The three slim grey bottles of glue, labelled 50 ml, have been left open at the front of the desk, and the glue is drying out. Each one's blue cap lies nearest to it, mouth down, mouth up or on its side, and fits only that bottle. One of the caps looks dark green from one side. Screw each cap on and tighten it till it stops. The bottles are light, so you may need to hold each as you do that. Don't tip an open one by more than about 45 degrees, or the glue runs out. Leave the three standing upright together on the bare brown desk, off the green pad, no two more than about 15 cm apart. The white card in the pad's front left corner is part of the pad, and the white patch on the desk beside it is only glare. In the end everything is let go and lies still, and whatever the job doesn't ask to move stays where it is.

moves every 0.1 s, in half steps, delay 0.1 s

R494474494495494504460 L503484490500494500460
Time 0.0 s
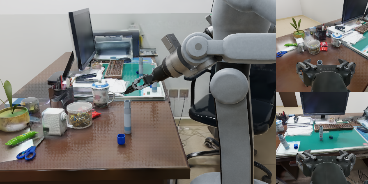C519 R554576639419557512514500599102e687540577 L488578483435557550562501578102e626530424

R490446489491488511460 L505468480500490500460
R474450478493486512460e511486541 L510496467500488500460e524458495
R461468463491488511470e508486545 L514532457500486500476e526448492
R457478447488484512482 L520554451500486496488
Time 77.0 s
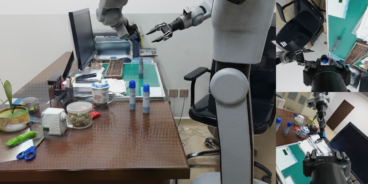C519 R510554618413536467451443566055e655489659 L495554601537550578413549510028e492456476

R517550561483504490500 L508510458489502519490e516470470
R516552559483502490500 L510512459490502517490e515474471
R514554559484502488500 L511510462490502517490
R513554557482502487500 L510512459489502519490
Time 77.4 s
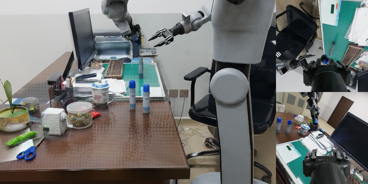C519 R513562627415537464449454573055e655489659 L495555594531560574408538507028e495450472

R511552556484502488500 L512510460489502519490
R511554556484502488500 L512514460487502518490
R511556556484504488500 L512514460487504518490
R511556556485504486500 L510516459487504518490
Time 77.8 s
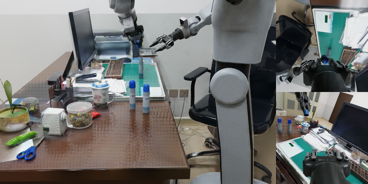C519 R516573639418539459446471579055e650492662 L496558585521571567403523506028e500442469

R510558550485502486500 L510518459485504517490
R505558550484502488500 L512520460485504517490e516480493
R505556543486502489500 L510516467488504516490e511486493
R502538532493502491500 L511508481493502508490
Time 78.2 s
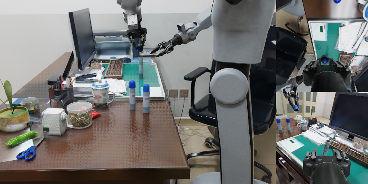C519 R517583648421541455446486583055e644496664 L497561576512579560401511506028e504437468

R496532514494500494500e485528502 L507512492493502508490
R491532504492500493500e483532501 L503520495492502509490
R490534501492502493500 L506518497493504508490
R489524503493502496500 L504514500494502506490
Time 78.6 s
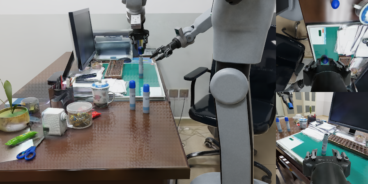C519 R516590651422542453446493584055e639500665 L498564574508583555400505507028e505435470

R492520502496500495500 L503512499495502504490
R495518501496500495500 L504510500
R495514501 L503510499496502502490
R496516500497500498500 L502510501
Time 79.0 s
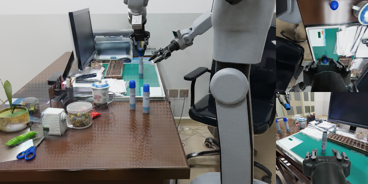C519 R515593652423542452446497584055e637503665 L498566574506584553400502508028e505434472

R497514498 L503508502498502503490
R497514498498500496500 L503508499498500503490
R498510499 L504506500498500503490
R498506499 L503504502
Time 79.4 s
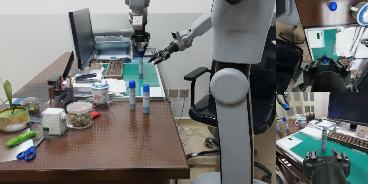C519 R514596652424543452446500584055e635505666 L498567574504586552400499508028e505434474

L503500502
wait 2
R479506485 L502500501498462476490
R459508471 L502500501495424453490
R443504459 L502502501496420451490
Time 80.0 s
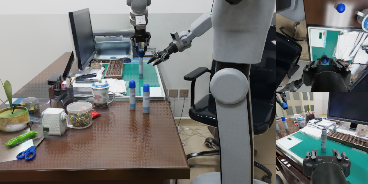C519 R512597650424543452447500585055e633506666 L499567574504586551402512487028e505435473

R438502459 L501500503496428456490e481532470
R450498466 L501502498498448468490e485528475
R456500469 L501500503497440466490
R452502471 L501500503495420453490
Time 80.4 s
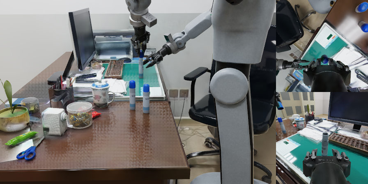C519 R501599643424543451446501584055e627510666 L499567574504586550429538441028e502440468

R460498477 L501500503496416449490e481536473
R475496487 L496500500496414449490e478546463
R488498497500500500460e498512496 L496500502497412450490
R493498500500500500460e502510497 L496500502497412450490
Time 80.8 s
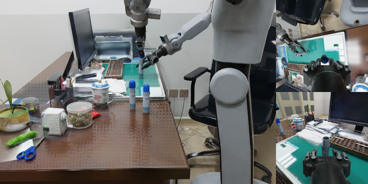C519 R496599639424543451446501584055e623512666 L500567574505587550487550414028e499446464

R499500502500500500460 L499502502496414449490
R500502500500500500475 L497502501496414449490e479564464
R500502500500500500477 L495500501496412449490e479572462
R500502500500500500477 L499500502497412447490
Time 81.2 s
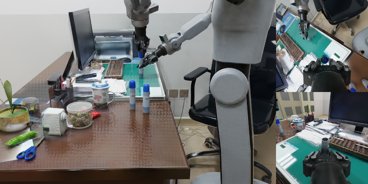C519 R495599639424543451446501584023e623513666 L500567575505586551568534435028e495456458

R500478500500500500478 L496498502496414449490
R500454500 L496502500495414450490
R497426501 L495502501497452473490
R496416500 L497502501499492495490e503478511
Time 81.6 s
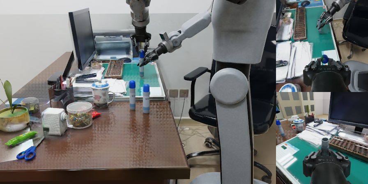C519 R495594639425544451446502584023e625511666 L500567575506586551599501488028e493466453

R496442500 Le507458520
R496454484505502503490 L494502499
R499454467509504501490 L498504496
R499462443513504501490 Le509464517
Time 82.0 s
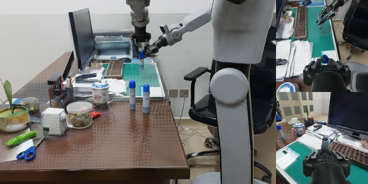C519 R495584638424545454448499585023e630506666 L500567575506586551599499489028e494462455

R498482429520506502490 Le511448525
R502492415521506501490 L497500498
R504492438512502500490e511508497
R504496438511502502490e506514497 Le514454524
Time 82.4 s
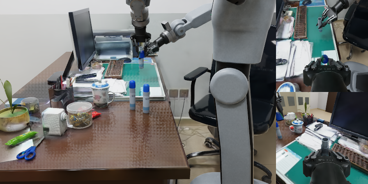C519 R495582626422551465452487587023e633504666 L500567575506586551599500489028e495458457

R501506440518510501490 Le517444531
R504504411518506501490 L493500496
R504498435509502501490
R504500438509502501490 Le513462522
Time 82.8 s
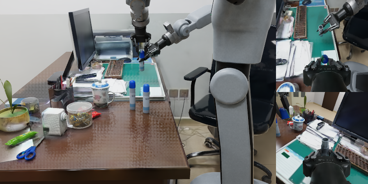C519 R495583615420554476458476587024e632507666 L500567575506586551599499489028e496453460

R500506437518508501490 Le516456528
R505508413518504501490
R504502435511500502490
R503502448508500502490
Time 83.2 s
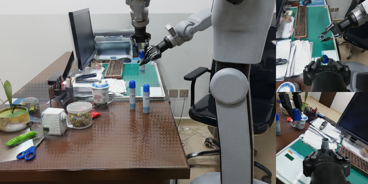C519 R495585604418556487462465586024e626513665 L499567575506586551599500490028e497449463

R499502462511504502490 Le511472521
R502504453506502501490 Le513470522
R501500463506502501490
R503502472506502501490
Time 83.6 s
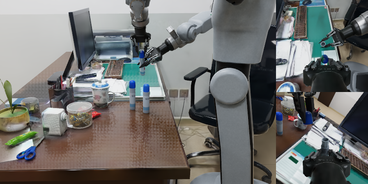C519 R495586596418556493465459584024e620519664 L499567575506586551599500490028e499446465

R501500475
R502502480503500499490
R499498486 Le508482514
R499498483503500502490 Le508482514
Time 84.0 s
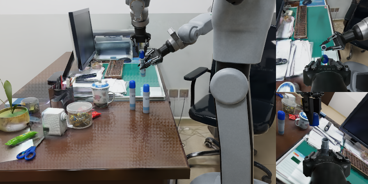C519 R495587593418556496466456583024e616523663 L500567575506586551599499490028e499445465

R499500486
R503500483502500501490e471496502
R501498491e472486504
R497492494
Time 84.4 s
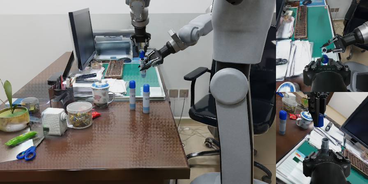C519 R496588590417556497466454582024e613524662 L499567575506586551599500490028e500444466

R497494498
R497494498
R498494499
R498494499
R498496499
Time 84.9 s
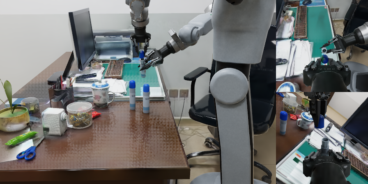C519 R496587590417556497466454582024e612523662 L499567575506586551599499490028e500443467

hold
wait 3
L502502515
L504504533
L504510540
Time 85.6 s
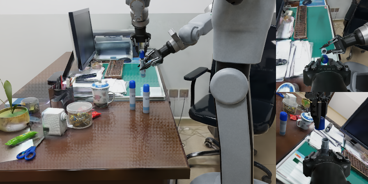C519 R495587590417556497466454582024e612523663 L500567577506586551599499490028e499443469

L502516536
L502518524
L501518517
L501520514
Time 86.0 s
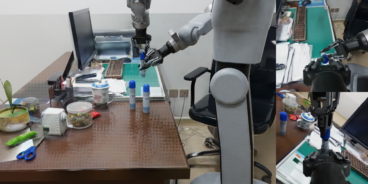C519 R495587590417556497466454582024e612523663 L500570583506586551599499490028e497445475

L501520514
L501522514
L501522514
L501514510
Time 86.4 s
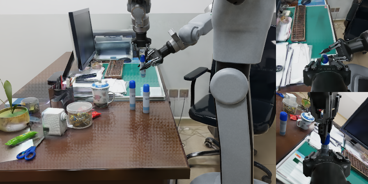C519 R495587590417556497466454582024e612523663 L501575586506586551599499490028e496448479

L500510507
L501514510
L500510507
R499496497 L501506503503540523490
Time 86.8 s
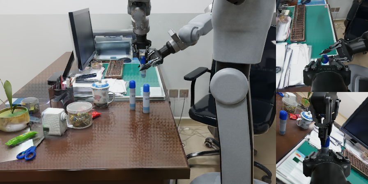C519 R496588590417556498466454582024e612523663 L501577587506586551599499489028e495449482

R499494495 L501504503505580547490
R498492492 L498504499505590554490e506490513
R498494492 L499502497505590554490e502496504
R498494492 L501502498506588552490
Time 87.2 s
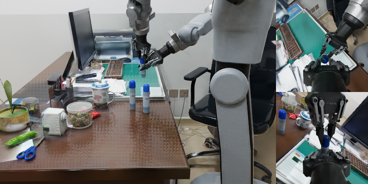C519 R496588591417556498467454582024e612523663 L501577587506586551579527445028e497447485

R500496493 L500504500505590554490
R500496493 L500504500505590554490e506492510
R500496493 L500502500505590554490e498504496
R499496495 L500502500506588552490
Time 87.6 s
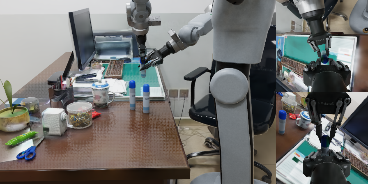C519 R495588591417556498467454582023e612523663 L501578587505586550499550413028e499443488

R500498496 L499502502506590552490
L500506504505564538490e494508499
L500508507503536523490e481526484
L502508508501516510490
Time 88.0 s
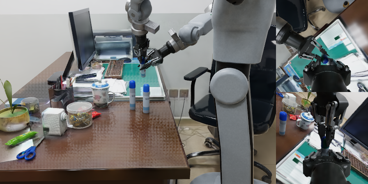C519 R495587590417556498467454582023e612523663 L501578586505586550439542433028e500442490

L501504505504544525490
L500502504506580548490
R499496497 L501500503506590552490e496506495
R499496497 L501502503506592552490e489514487
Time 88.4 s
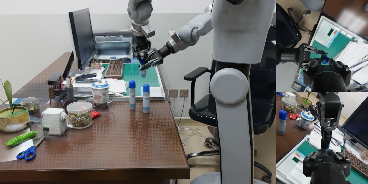C519 R496588591417556498467454582023e612523663 L500579587504586550408523467028e500442491

L501502505508592553490
L501502505508590553490
L502500504505590554490e504496509
L502500504505590554490e497504498
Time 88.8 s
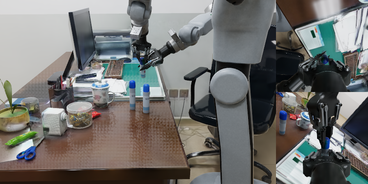C519 R496587590417556498466454582025e612523663 L499579587504586551409482536028e501441493

R500500500501500498475 L503492502504550528490
R500502500501500498475 L505486496501512503490
R501504503500502500476 L505488499e493504477
R503508506501502498477 L507494504e491510481
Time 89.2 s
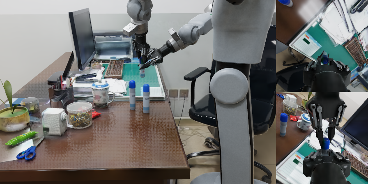C519 R495586589417555497466454582023e611523662 L499578586504586551428467561028e501440491

R505512508502502497478 L509498505
R505512508502502497478 L509498505
R502510508 L509496505
R502508508 L508496507
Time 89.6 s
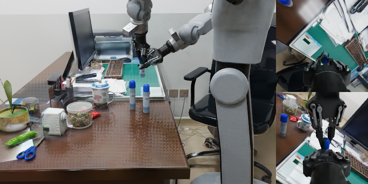C519 R495586589417555497467454582023e611523662 L499578586504586551428467561028e500441489

R503508506 L506496506
R501508505 L507496504
R501508505 L507496504
R503508506 L507498504
R503508506 L507498504
R501508505 L505498503
R501508505 L505498503
R503508506 L505498503
R504508505 L505498503
R501508505 L505498503
R501508505 L505498503
R504508505 L505498503
R504508505 L506496501502500501520
R501508505 L506496501502500501520
R502508504 L503496499500500500517
Re487482506 L485506486497498501505e488514477
Re484478507 L484488479e493506461
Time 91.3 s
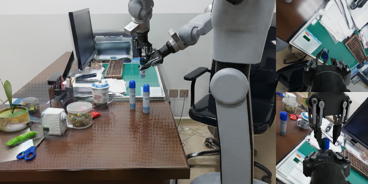C519 R496587590417556498466454582022e611523662 L502576588506585552429467562046e500441489

R495492501 L488472474
R500496477493498500490 L490456466
R504498451486494501490 L489448459
R505500452487494499490 L487462462
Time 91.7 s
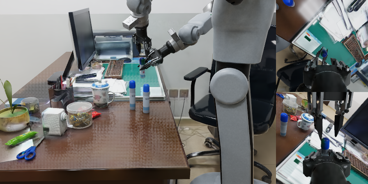C519 R495587587417556495466456583024e609522663 L500568583506585552429467562046e502438479

R506500450485494498490e475494499 L490462471
R506498434479494497490e472498497 L491454469
R506496427478492498490 L487446471e525480445
R504498454487494499490 L490470478e512492463
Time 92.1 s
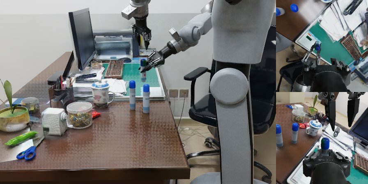C519 R496586575418555484461468587024e606523662 L500558578506585552429467562046e507433471

R506504455487496499490 L493494491
R506502439482494499490 L495506492
R509506426478492498490 L492506493
R505504456487496499490 L492506493
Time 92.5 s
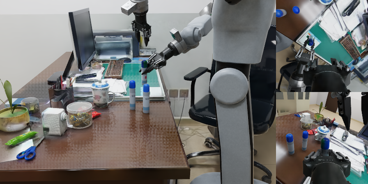C519 R497586563419553473457479588024e603527660 L500555577506585552429467562046e508432467

R507512457487494499490 L492506493
R505512440482492499490 L494506494
R509518431480492498490 L496504495
R507512457487496499490e495524485 L498502496
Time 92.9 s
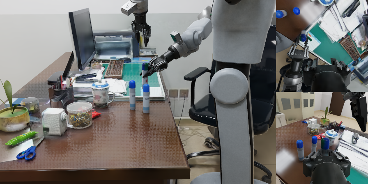C519 R498586551421548463453490588024e601531657 L499555576505585552428467562046e508432467

R506538474489496498490e505524487
R504558474486496501490
R505570475485496498490
R504558489493496496490
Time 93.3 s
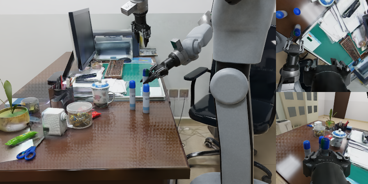C519 R499593543422543455449499586024e601537654 L499555576505586552428467561046e508432467

R500540500
R501524503
R504520500e503506495
R502512501500500500533e502504497
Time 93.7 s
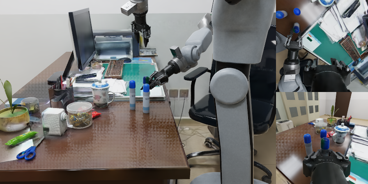C519 R499600543423543453448501586024e601540652 L499555576505586552428467561046e508432467

R501506503500502500533
R499502502500500500527
R500502500500500500509
hold
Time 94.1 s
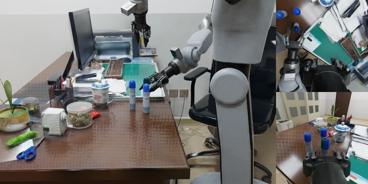C519 R499601543423543453448501586055e602541652 L499555576505586552428467561046e508432467

hold
hold
hold
R512494507
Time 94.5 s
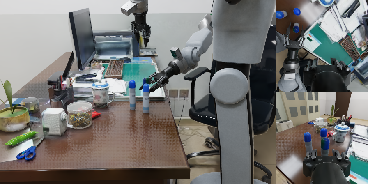C519 R499601543423543453449500586055e602540652 L499555576505586552428467561046e508432467

R524490514
R541478524
R552468531
R546472525
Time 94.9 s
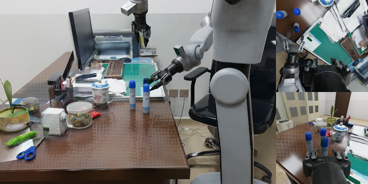C519 R505598547423543454449500586055e607536655 L499555576505586552428467561046e508432467

R542462520
R542450520
R542442523e560460520
R528464512e542478511
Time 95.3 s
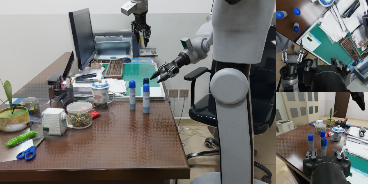C519 R513590552423543454449500586055e615529660 L499555576505586552428467561046e508432467

R523460509
R523444512
R521434512
R515454506
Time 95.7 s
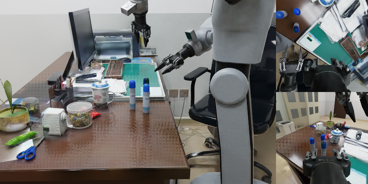C519 R518581554423543454449501586055e623523662 L499555576505586552428467561046e508432467

R510462503
R508464502
R504464500
R504472500e516494500
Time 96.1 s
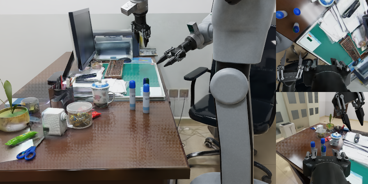C519 R520573555423543454449501586055e626518664 L499555576505586552428467561046e508432467

R503476502e514496499
R504482500
R504486500
R503488499
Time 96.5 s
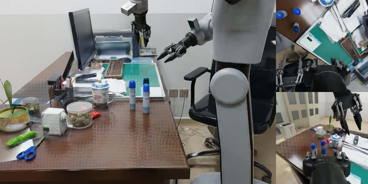C519 R520569555423543454449501586055e628517664 L499555576505586552428467561046e508432467

R502488501
R502486501
R502488501
R503492499
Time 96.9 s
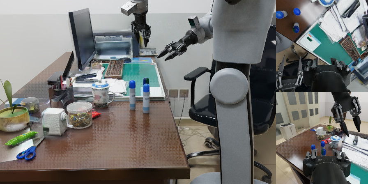C519 R520567556423543453449501586055e629516664 L499555576505586552428467561046e508432467

hold
hold
hold
hold
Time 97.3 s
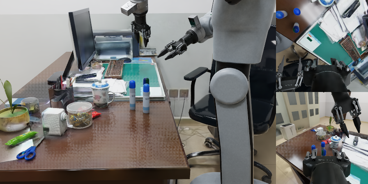C519 R520566555423543453449501586055e629515664 L499555576505586552428467561046e508432467

hold
hold
hold
hold
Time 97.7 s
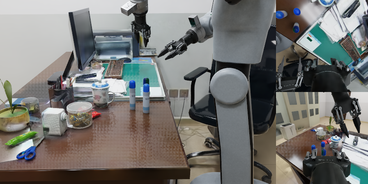C519 R521566555423543453449500586055e629515664 L499555576505586552428467561046e508432467

hold
hold
hold
hold
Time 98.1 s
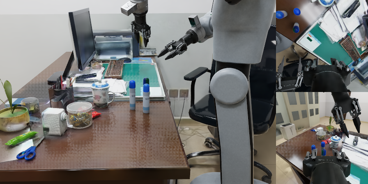C519 R521566555423543453449500586055e629515664 L499555576505586552428467561046e508432467

hold
hold
hold
hold
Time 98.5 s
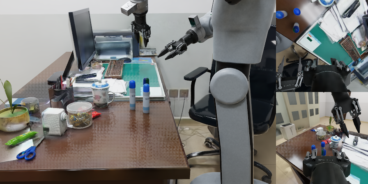C519 R521566555423543453449500586055e629515664 L499555576505586552428467561046e508432467

done
